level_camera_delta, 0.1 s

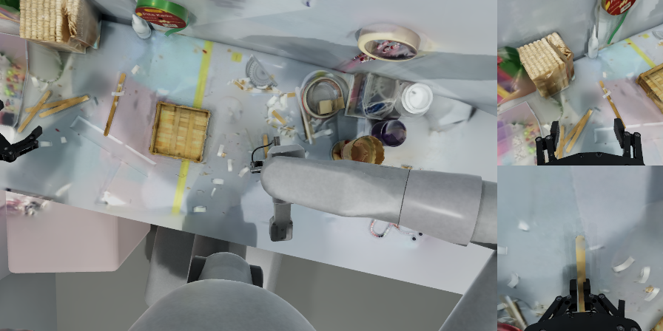R 99 817 -50, 1 100 0, -99 1 -12, 8. L -367 670 36, 44 59 67, 82 3 -57, 71. Camera 848, 6 100 -7, 100 -6 0

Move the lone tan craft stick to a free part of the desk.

R495499505500500500498
